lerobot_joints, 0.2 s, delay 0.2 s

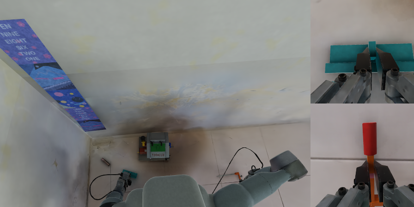R joints 8 22 -136 81 -72 -4 0, 93 -571 36, 0 -4 -100, -6 100 -4, 8. L joints 106 -71 -27 -96 -3 13 11, 220 223 37, 57 -22 -79, -35 -94 0, 8. Camera 64 36 1572, 41 -3 -91, -8 -100 -1
{"right_j1.pos": 8.3, "right_j2.pos": 21.9, "right_j3.pos": -136.3, "right_j4.pos": 80.7, "right_j5.pos": -72.5, "right_j6.pos": -4.1, "right_j7.pos": 0.2, "right_grip.pos": 8, "left_j1.pos": 105.6, "left_j2.pos": -71.4, "left_j3.pos": -26.9, "left_j4.pos": -96.0, "left_j5.pos": -3.1, "left_j6.pos": 12.6, "left_j7.pos": 11.1, "left_grip.pos": 8}

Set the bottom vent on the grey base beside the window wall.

{"right_j1.pos": 20.1, "right_j2.pos": 20.8, "right_j3.pos": -139.0, "right_j4.pos": 90.5, "right_j5.pos": -71.9, "right_j6.pos": 4.5, "right_j7.pos": -6.4, "right_grip.pos": 0, "left_j1.pos": 107.1, "left_j2.pos": -67.9, "left_j3.pos": -24.3, "left_j4.pos": -102.1, "left_j5.pos": 3.2, "left_j6.pos": 15.6, "left_j7.pos": 10.1, "left_grip.pos": 0}
